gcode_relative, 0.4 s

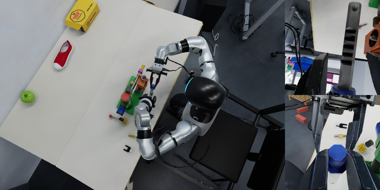R 239 2 222, -23 94 -27, 97 23 0, 16. L 227 47 185, 2 -67 -74, 96 21 -16, 39. Camera 156 274 1159, 11 -21 -97, -88 -47 0

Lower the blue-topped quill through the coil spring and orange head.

T1 G91 G1 X13.2 Y-7.0 Z48.1 A-2.8 B-0.8 C-2.3 S0.0
T2 G91 G1 X1.1 Y5.2 Z0.9 A-10.8 B4.9 C0.9 S40.1
